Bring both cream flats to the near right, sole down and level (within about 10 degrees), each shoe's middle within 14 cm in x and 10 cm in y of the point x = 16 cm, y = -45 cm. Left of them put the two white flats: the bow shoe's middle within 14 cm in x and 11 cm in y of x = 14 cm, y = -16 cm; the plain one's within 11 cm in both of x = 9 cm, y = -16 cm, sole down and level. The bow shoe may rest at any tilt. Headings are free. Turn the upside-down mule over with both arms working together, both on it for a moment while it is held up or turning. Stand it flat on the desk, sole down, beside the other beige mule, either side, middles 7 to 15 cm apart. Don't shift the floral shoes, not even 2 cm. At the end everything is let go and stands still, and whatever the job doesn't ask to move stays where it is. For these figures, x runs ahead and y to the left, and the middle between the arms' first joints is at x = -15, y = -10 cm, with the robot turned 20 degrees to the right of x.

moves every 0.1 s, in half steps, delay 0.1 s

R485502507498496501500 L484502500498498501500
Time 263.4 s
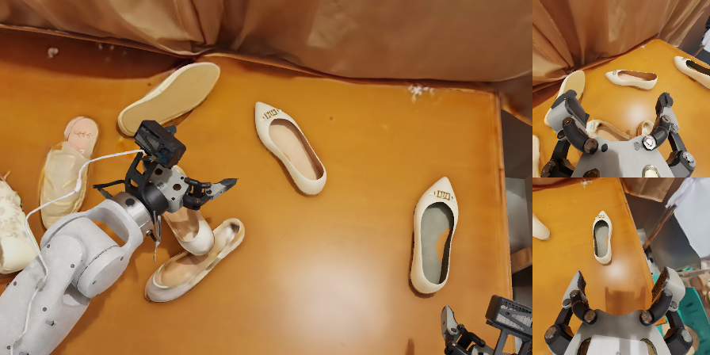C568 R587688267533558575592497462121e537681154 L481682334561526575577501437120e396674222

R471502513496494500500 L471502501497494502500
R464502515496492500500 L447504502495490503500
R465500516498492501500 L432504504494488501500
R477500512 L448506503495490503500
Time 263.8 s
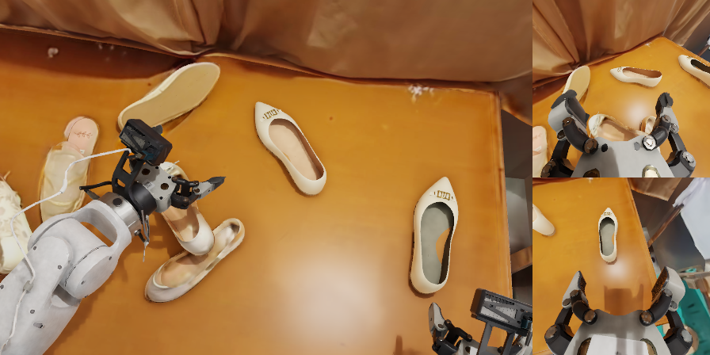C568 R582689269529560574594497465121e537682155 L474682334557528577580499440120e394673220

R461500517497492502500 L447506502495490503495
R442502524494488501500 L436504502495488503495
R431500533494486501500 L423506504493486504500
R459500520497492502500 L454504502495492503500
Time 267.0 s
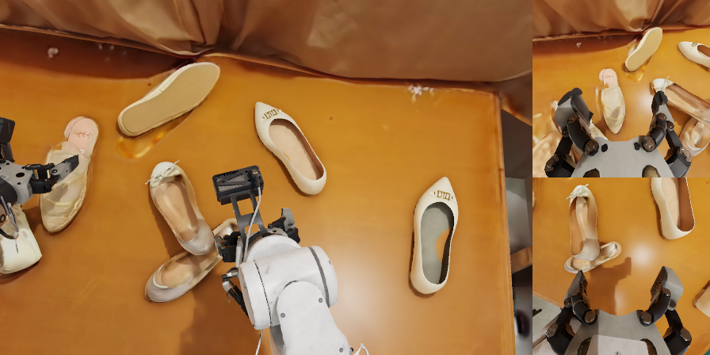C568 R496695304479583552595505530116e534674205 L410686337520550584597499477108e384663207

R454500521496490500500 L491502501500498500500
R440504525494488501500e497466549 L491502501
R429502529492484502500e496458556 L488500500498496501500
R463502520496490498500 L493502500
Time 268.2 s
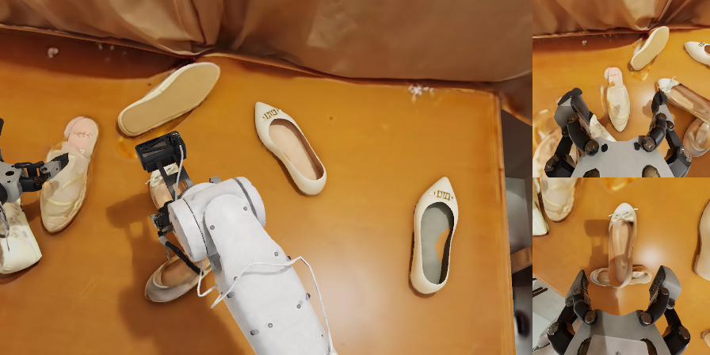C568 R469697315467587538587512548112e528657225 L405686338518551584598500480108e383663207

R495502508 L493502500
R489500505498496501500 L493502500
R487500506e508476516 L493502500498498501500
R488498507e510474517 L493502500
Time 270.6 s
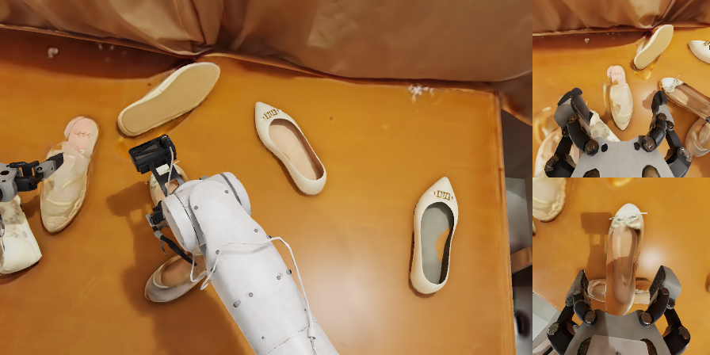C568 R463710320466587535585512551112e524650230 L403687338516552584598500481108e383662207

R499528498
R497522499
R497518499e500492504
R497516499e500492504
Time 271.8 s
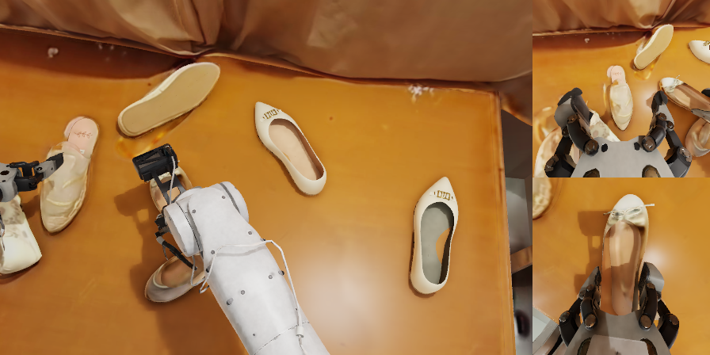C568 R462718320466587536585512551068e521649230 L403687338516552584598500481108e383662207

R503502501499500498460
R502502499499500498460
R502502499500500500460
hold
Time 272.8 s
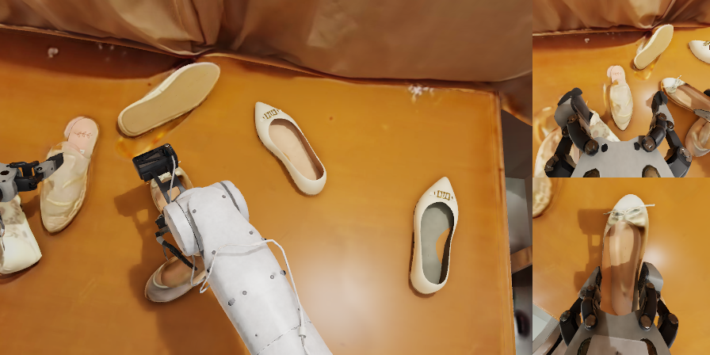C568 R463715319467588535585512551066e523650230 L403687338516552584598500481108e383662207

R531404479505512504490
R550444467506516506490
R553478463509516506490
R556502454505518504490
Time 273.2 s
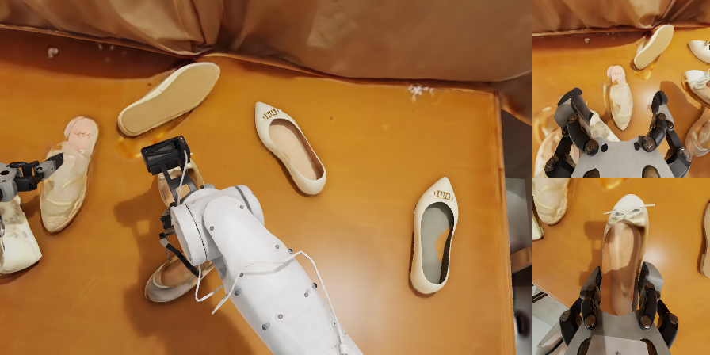C568 R471702315469586541590513542066e536653227 L403687338516552584598500481108e383662207

R535500469504512502490
R534498470505510504490
R545498463506516506490
R558502458506520506490
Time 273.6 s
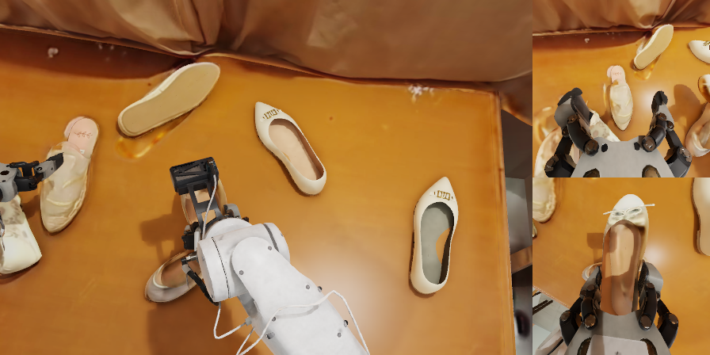C568 R481702307472584547594514533066e547660218 L403687338516552584598500481108e383662207

R536498471505512504490
R535498472505512504490
R548498467508516505490
R560504459508518505490
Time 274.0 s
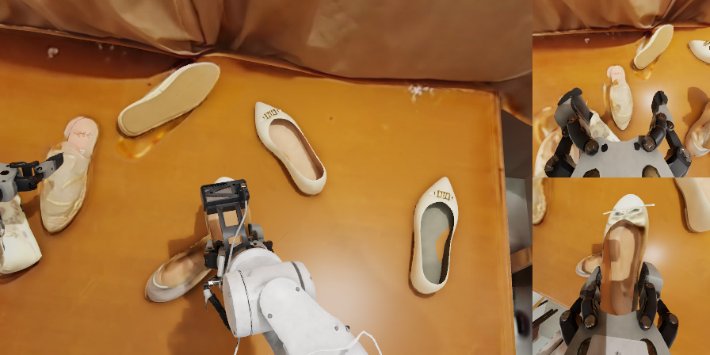C568 R490703300475581553596515522066e555664208 L403687338516552584598500481108e383662207

R537502473505512504490
R535506472505512504490
R546510468508518505490
R557520459506520506490
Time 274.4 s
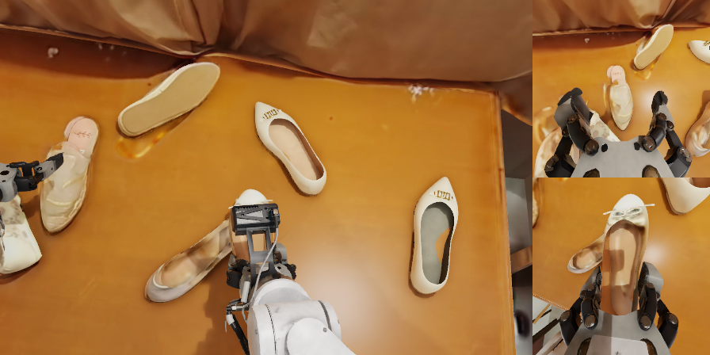C568 R498704294478579558597517514066e561667199 L403687338516552584598500481108e383662207

R536512471503512505490
R535514472503512505490
R544518469508518505490
R555530460505520504490e499518417
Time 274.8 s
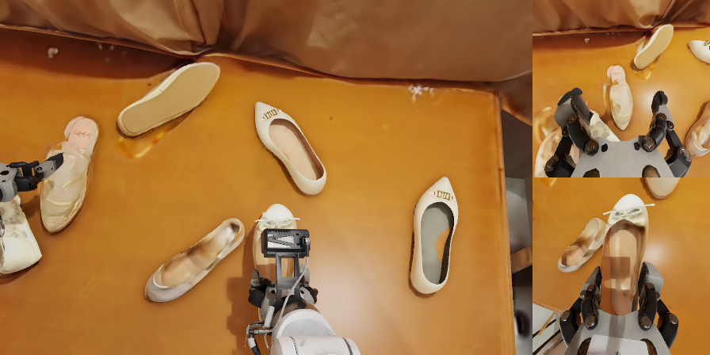C568 R509708287483575564598520502066e565670185 L403687338516552584598500481108e383662207

R533520473502512503490e491516442
R521522480502510503490
R519526486504508502490
R523532484501508502490
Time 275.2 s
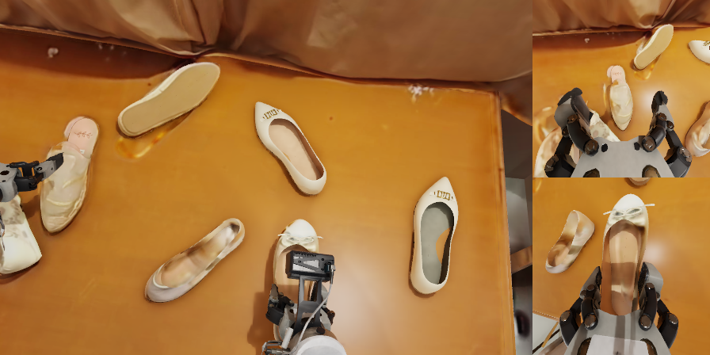C568 R516714282488573567597522494066e564672173 L403687338516552584598500481108e383662207

R519526489501506502490
R512516493
R505514497
R501514502e487508489
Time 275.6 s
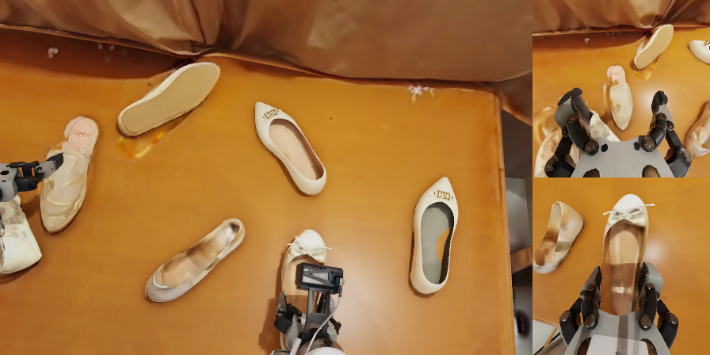C568 R519719279489573567597523491066e564673168 L403687338516552584598500481108e383662207

R501514502e485508490
R498512501
R499510503
R500510504
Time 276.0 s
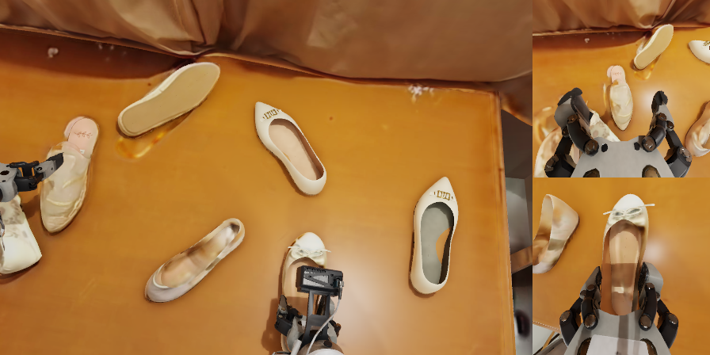C568 R519722279489573567597523491066e562674167 L403687338516552584598500481108e383662207

R500508504
R498502504
R498498504
R498496504
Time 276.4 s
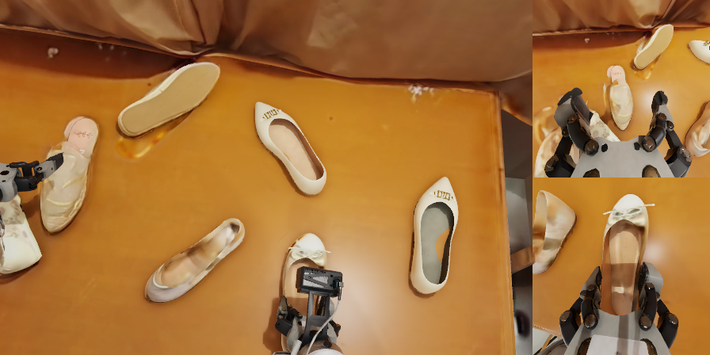C568 R519724279489573567597523491066e561674167 L403687338516552584598500481108e383662207

R498496504
R498496504
R498496504
R498496504
R499498503
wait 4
R502498503503502501523 L514502492500504500500
R501498506504502502523 L527506483500508500500
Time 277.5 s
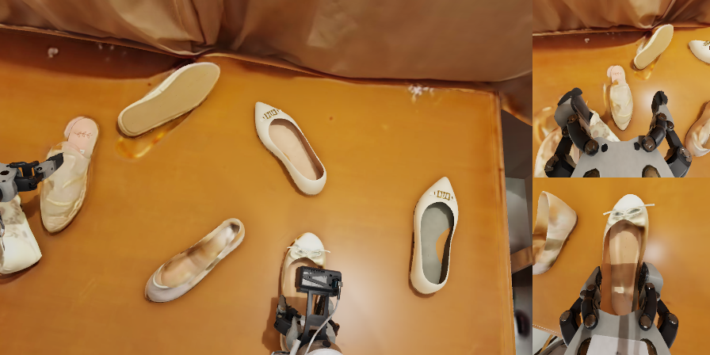C568 R519724279489573568597523490067e561674167 L404687337516552584598500481108e383662206

R500474500501500502519 L546512472499514498495
R500450496 L558516465499518498495
R502452499 L544512473500514500500
R521460508498500497500 L545512470500514500500
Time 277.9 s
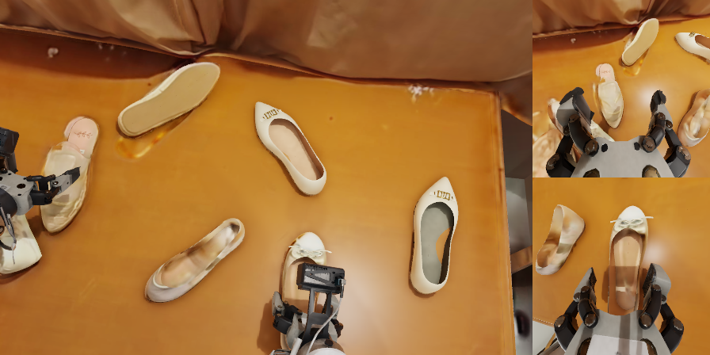C568 R519717280489572569597524490087e562674168 L412689332524552582596500471104e383661203

R539462511493502497500 L556514466500518500500
R549450519495502496500 L565518461497522499500
R532470511 L538512474497514499500
R540486516497502495500e505496511 L537510476500512500500
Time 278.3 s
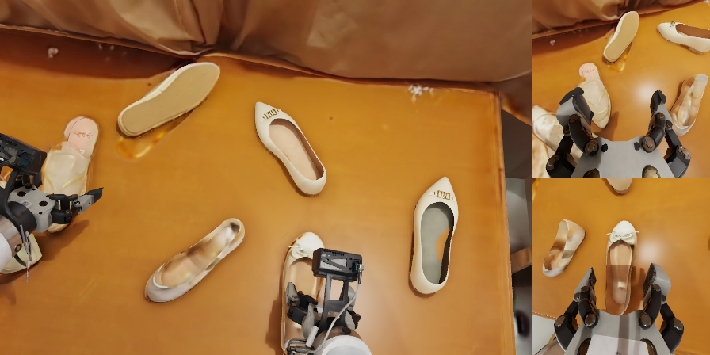C568 R525709282491574567597522489087e566671171 L423692326534553578592500460104e383659200

R557498517492502495500e507494515 L553512468500518500500
R572494526492504495500 L565516461497520499500
R548498518493504497500 L541510475500512500500
R550498517494504494506 L543508474500514500500
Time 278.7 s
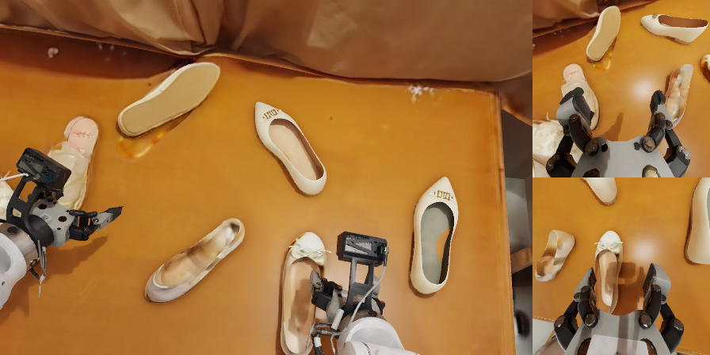C568 R536707287494577564597519487087e568669175 L432694320542553573587500450104e382657198

R558500519491502494506 L553514468499518498500
R572496526491502494500 L563516462499522498500
R547498516493502497500 L541512475498514501500
R547498516493504497500 L541510475498514501494
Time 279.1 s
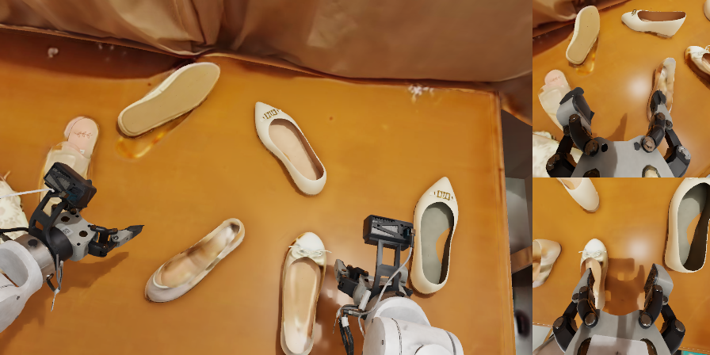C568 R547706291498580560598514485093e571666179 L442697314550554568580500440104e381656198

R556500520492502495500 L553512468500518500494
R572496526491504494500 L563512462499520498500
R545498517493502497500 L543510474499512498500
R544496518495502496500 L542508477499514498500
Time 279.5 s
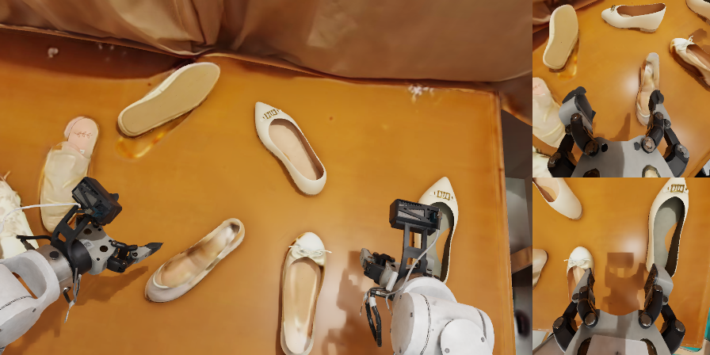C568 R558706295502582557598510482093e573663184 L452699308557555561573500432098e380656199

R556500520492502495500 L554512470500518500500
R570498523490504495500 L562514463500520500500
R546498514493502497500 L543508474499512498500
R539496514495502496506 L527504486499508498500
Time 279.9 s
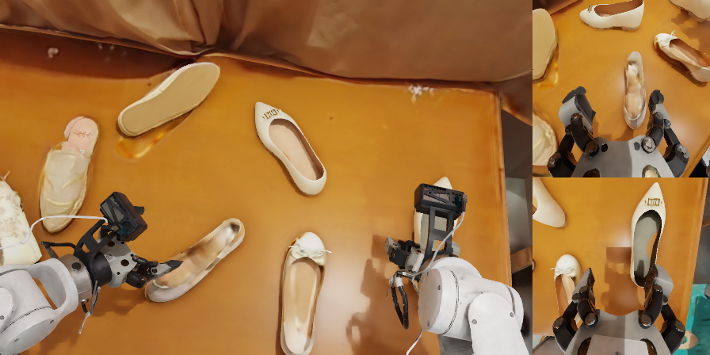C568 R568705299505585553598506481093e575660189 L461701303563555555566500425098e380657201

R542500515493502497506 L522504489502508499500
R544498515493502497500 L522504489500508500500
R535500512495502499500 L518504491
R526500508496502498500 L515502493500504500500
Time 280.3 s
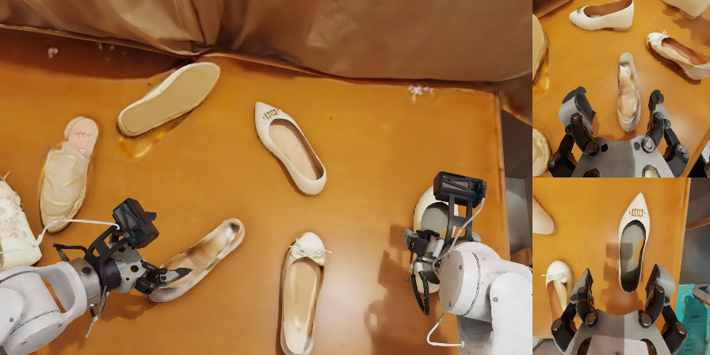C568 R577704303508586550598503480098e576657193 L466702300566555551561500421098e380658202

R514502503 L509502495
R513502502 L509502495
R513504502496500500500 L510502494499504498500
R514502503 L511500495
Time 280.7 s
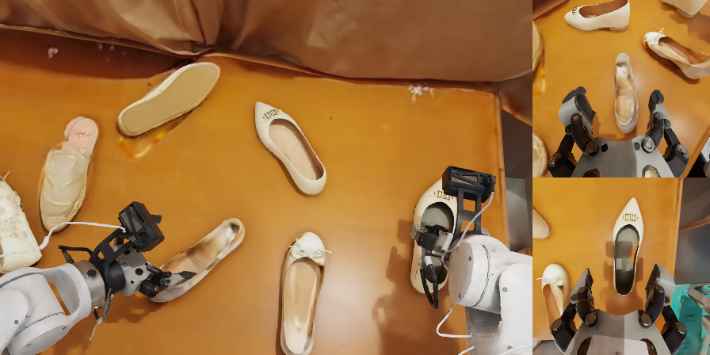C568 R580704304509587549598502479098e576656196 L467703298567555550560500420098e380658202

R508502502497500499500 L510500497
R510502501e509486506 L511502495502504499500
R513502502496500498500e509484506 L513502494
R519502500 L513502494
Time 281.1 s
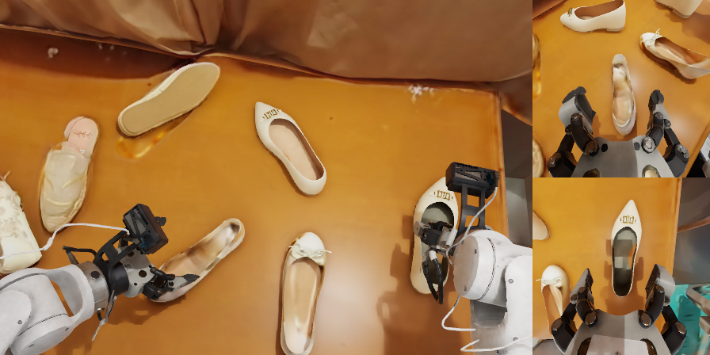C568 R582704305509587548598501479098e576654197 L469703297568555549558500419098e380659203

R511504498 L508500498
R501504497
hold
hold
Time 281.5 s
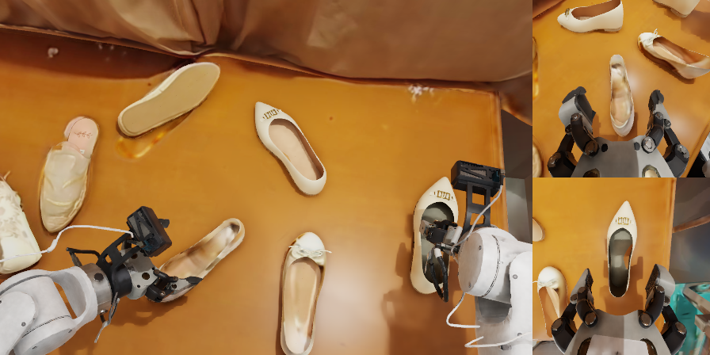C568 R584704305510588547598500478098e577653198 L470704297568555548558500418098e380659203

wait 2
R501526502 L504518500494502509500
R499548505 L509538499489502516500
R498566504496498500500 L513552502486500520500
R499562503 L513558502486500523500
R501548502 L513544502489502516500
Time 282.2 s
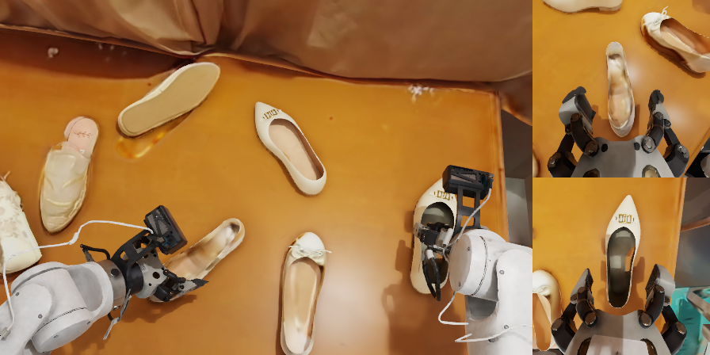C568 R584713307510588547598500480098e574655200 L471713297561567543558500418098e383663208

R500538500 L510534501491502512500
R500532500 L504532502493500511500
R502528499 L504528502494500509500
R502524499 L503524501495500508500
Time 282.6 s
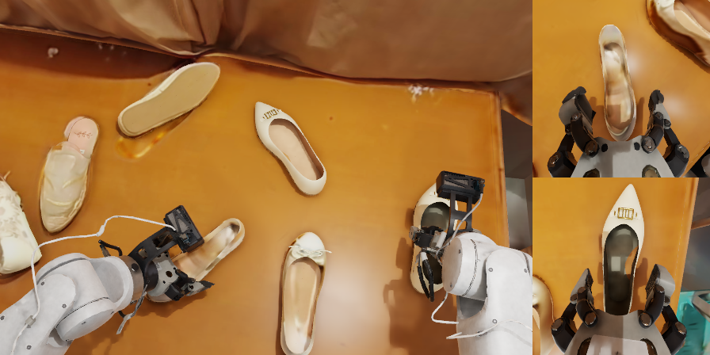C568 R584720307510588546598500480098e572656201 L473720297554575538557500418098e387668213

R499516498 L503514501
R499514498 L502510499498500504500
R500514500 L500512500496500505500
R502516499 L503514501496500505500
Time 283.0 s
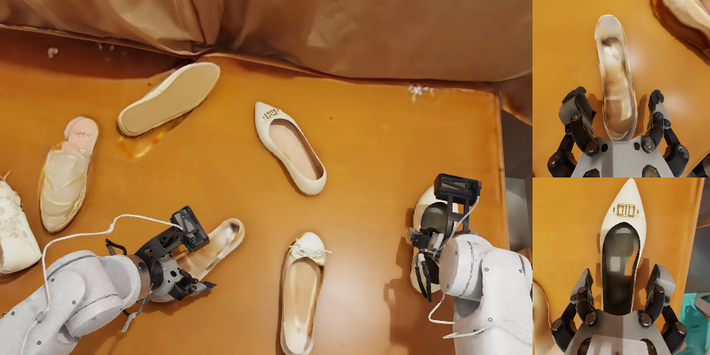C568 R584722308510588546598500480098e571657201 L473723297552578536557500418098e389669215

R499518498 L503514501496500505500
R499518498 L502516499496500505500
R499514498 L500510500
R502506499500500500460 L500504500498500501460
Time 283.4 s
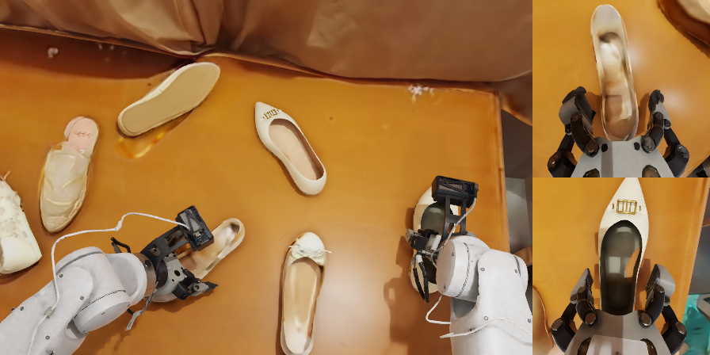C568 R584725308510588546598500480098e570657202 L473726297549580534557500418098e390670217

R502502499500500500460 L500502500500500500460
R501502497500500500460 L500502500500500500460
R501504497500500500460 L499502498498500501460
R502502499500500500460 L499500498498500501460
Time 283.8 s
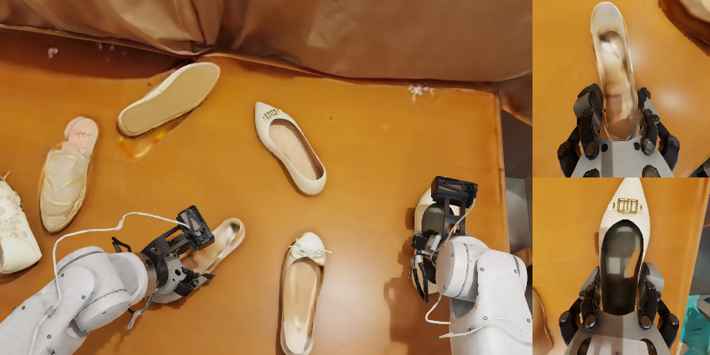C568 R584725308510588546598500480068e570657202 L473726298549580534557500418061e390670217

R502502499500500500460 L499500498500500500460
L499500498500500500460
hold
hold
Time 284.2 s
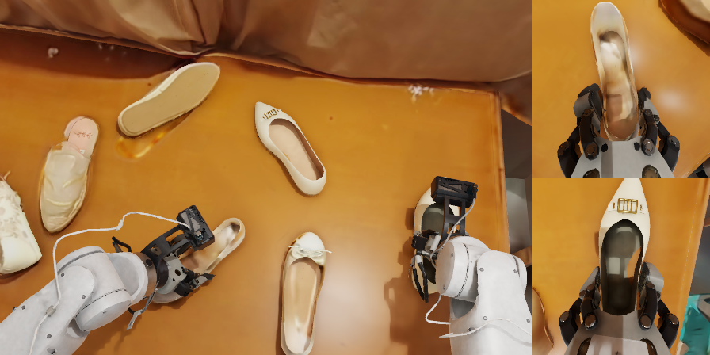C568 R584725308510588546598500480068e571657201 L473726298549580534557500418061e390670217

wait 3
R502470496 L499478498
R504438495 L496454498
R513440476 L512448488502492499490
R521458454 L524460474503486501490
R525478433 L536466459499486498490
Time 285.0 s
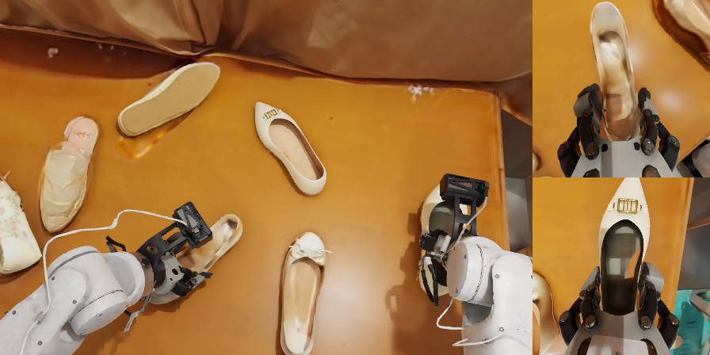C568 R585717304510588546598500480068e575656197 L474719296546581536561501421061e391670215

R522488433 L538482458499484498490
R521494434 L540496457501482497490
R522500433 L540506450499484498490
R516498457 L529504466499490498490
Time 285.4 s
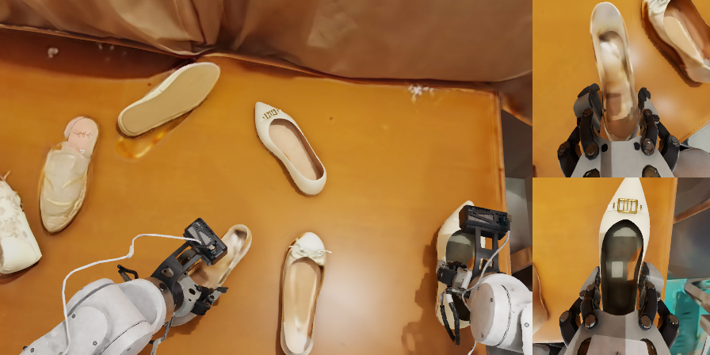C568 R590715290510588546598500480068e580656184 L480717288541581543571501430061e397670208

R511510468 L522516478499494498490
R507518470 L513524487500494500490
R511522468e496510470 L511528484499496498490
R509516476e495510477 L510522489
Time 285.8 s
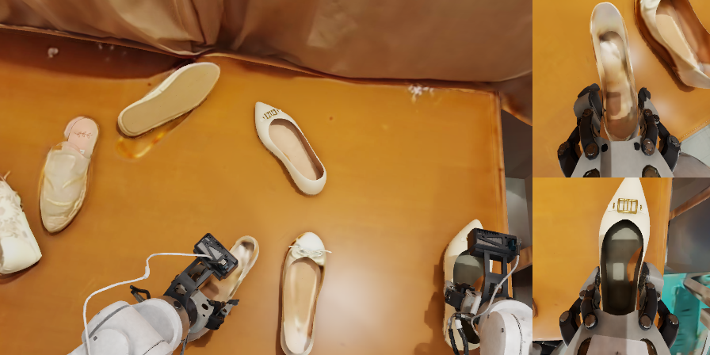C568 R593719282510588546598500480068e582656176 L484720284539581544575500433061e400670204

R503508486 L505514492500498500490
R501508495 L502510496
R501510502 L502512499
R501512502 L502512499
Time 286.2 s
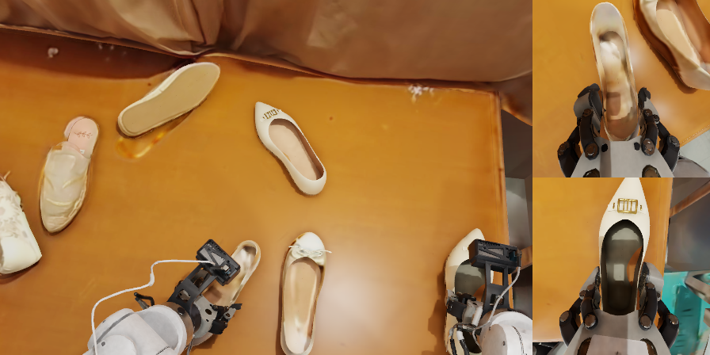C568 R594721279510588546598500480068e581658173 L485723282539580545576500434061e400670203

R497512502 L501510502
R498512504 L501510502
R498512504 L501510502
R497510502 L501508502
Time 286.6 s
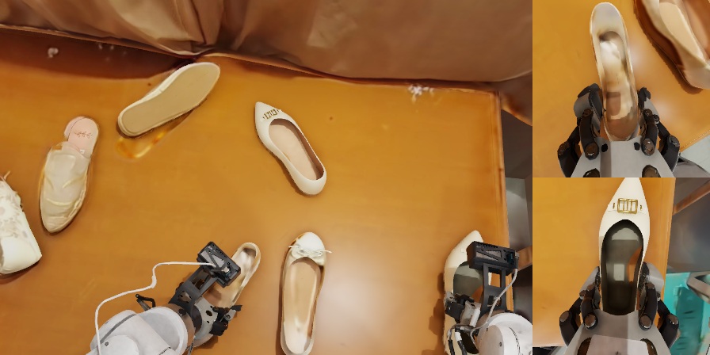C568 R594724279510588546598500480068e580658173 L485726282539581545575500434061e400670203

R497504502 L501504502
hold
hold
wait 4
R498498504500498500520 L502500503500500500523
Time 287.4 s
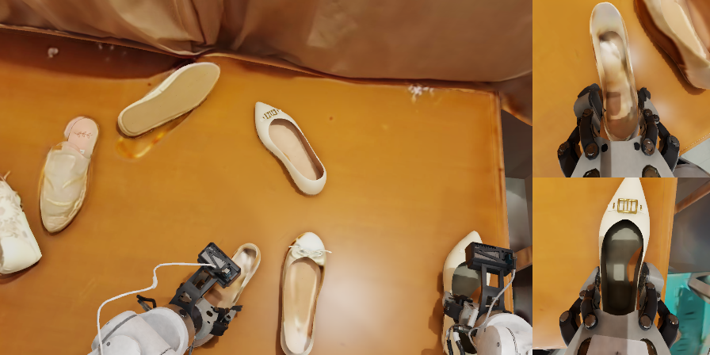C568 R594725279510588546598500480068e580659173 L485726282539580545575500434061e400670203

R496496505500498500520 L503500505500500500523
R498470504511500498517 L502468503500500500519
R501446502519500496500 L499440498
R490426511526496493500 L495416522
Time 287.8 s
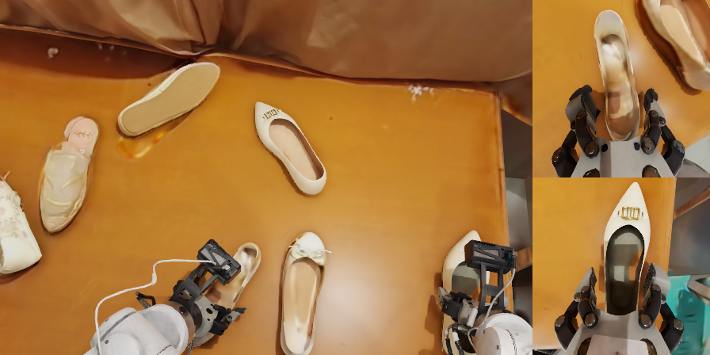C568 R593721281510586551598500481086e580658172 L485722283538581545576500435083e401670204

R474418523529492494500 L487412541503504501500
R459448532519488496500 L480440564505504501506
R455480537510486497500 L474474569504504500506
R445490545506484499500 L468492571504504502500
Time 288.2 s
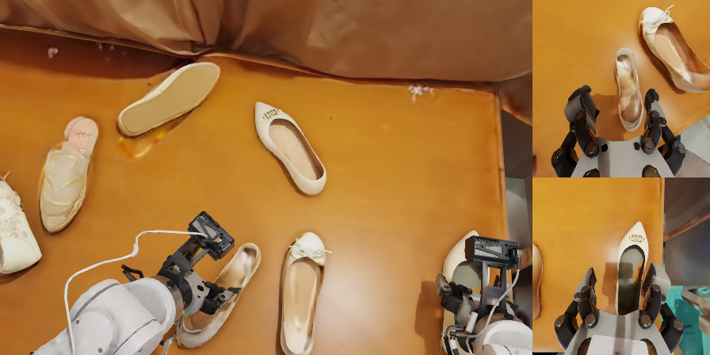C568 R587709286509576565599499487087e581657167 L482709291540580545574500433086e402673209

R466494530503492498500 L477496547
R469496530503492498500 L480498547502502503505
R459498537503488498500 L476500557502506503505
R448496545503484498500 L467496574505504504500
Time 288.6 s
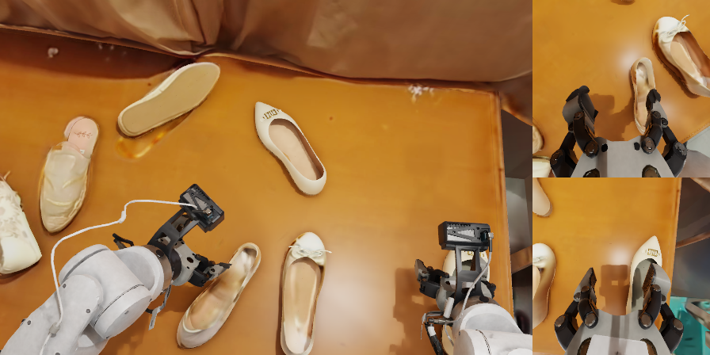C568 R579708293505574567600498495087e579659173 L478708302541580545572502431091e402675216

R468498531502490499500e484514528 L477498547
R468498531502490499500e483514529 L479500546501502502500
R459500537502488499500 L476500557501506502500
R450498544503486498500 L467498574505504504500
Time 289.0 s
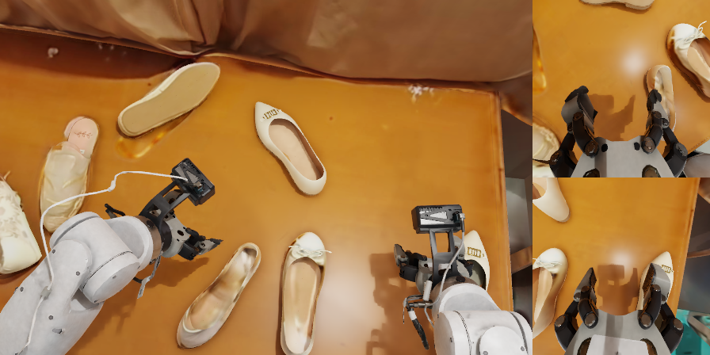C568 R570707301499572569600497505087e576662179 L474707313542579545570503429092e401676224

R469496530502492499500 L478498548
R468496531502490499500 L479498546501502502508
R460498538502488496500 L476500557501504502508e480492552
R448498545503486498500 L466498572505504504505e476490561
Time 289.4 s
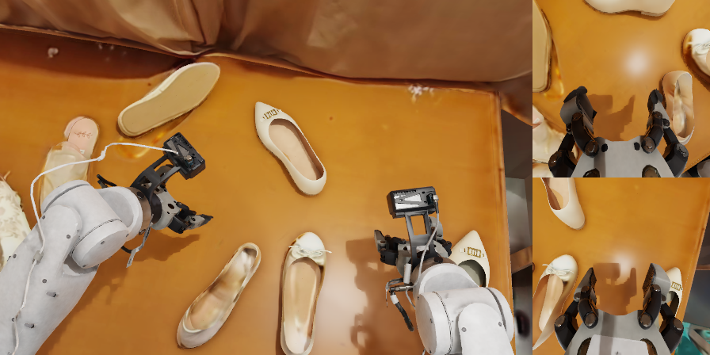C568 R562707308494571570599495513087e574662186 L470707324542579545568505427097e400676232

R466498530502490499500 L478498548
R469498530502490499500 L479498546501502502505
R460498538502488496500 L478500556501504502505
R448496545505486497500 L469496572504504502500
